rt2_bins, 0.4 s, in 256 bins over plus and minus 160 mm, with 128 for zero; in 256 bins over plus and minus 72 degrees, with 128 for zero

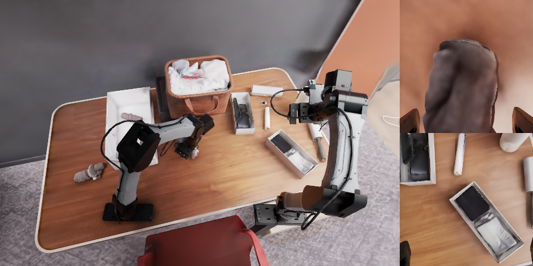R 275 -347 306, 46 3 -89, 1 -100 -2, 98. L 284 85 27, 12 21 -97, 87 -49 0, 77. Camera -183 7 956, 51 2 -86, 1 -100 -1

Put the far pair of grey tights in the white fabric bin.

0 128 128 128 128 128 128 0 128 127 129 127 128 128 255
